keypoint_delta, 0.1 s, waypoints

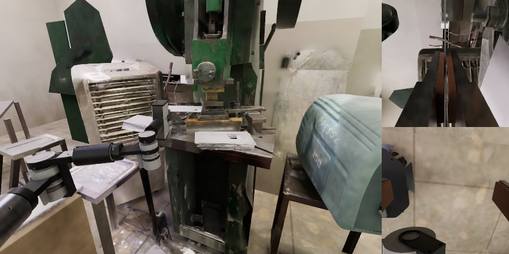R 543 203 0, 1 100 -1, 95 -1 -33, 74. L -106 226 808, 10 0 99, 0 100 0, 1. Base. Head 19 20. Camera 358, 0 35 94, 100 0 0

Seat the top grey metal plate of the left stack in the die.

R500501499 L521500494510495499510504499 B500500500 E499500
